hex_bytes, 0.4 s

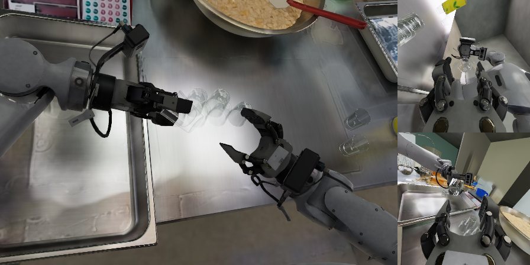R 197 472 235, -87 -28 40, 48 -36 80, 70. L 94 466 255, 99 11 -3, 9 -94 -31, 52. Camera 704, 24 88 41, 96 -26 0

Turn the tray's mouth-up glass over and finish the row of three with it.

8797B48567D389C7D36AA83F86490677084678B9FB
